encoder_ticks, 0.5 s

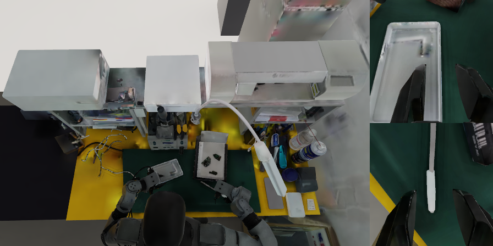R joints 5 -74 -4 -44 7 60 65, 153 -241 59, 7 15 -99, 89 -46 -1, 36. L joints -4 34 -5 -45 0 53 -57, 202 65 59, 33 -72 -61, -91 -42 1, 30. Camera 65 -36 1097, 39 1 -92, 6 -100 1
2108,1208,1998,1549,2133,2732,2785,36,2001,2436,1990,1534,2050,2647,1396,30

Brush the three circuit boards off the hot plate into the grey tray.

2070,1252,2103,1586,2104,2724,2725,35,2037,2420,1963,1628,2070,2523,1422,30
